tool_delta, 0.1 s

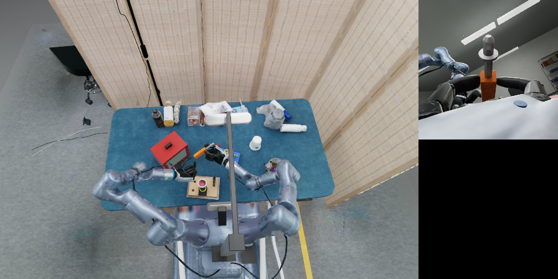R -44 1160 534, -78 -62 3, -29 40 87, 19, tips -1 96 115, -14 115 144, -20 78 91, -37 79 82, -54 81 72. L -109 1186 487, 39 4 92, 48 85 -24, 34, tips 0 94 124, 19 122 150, 19 79 82, 36 83 73, 54 83 67. Camera 1397, -1 89 46, 100 2 0

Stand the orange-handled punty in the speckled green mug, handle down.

R501500498500500500481t500500500i500500500m500500499 L500500500500500500508t500500499i500499500l500500500
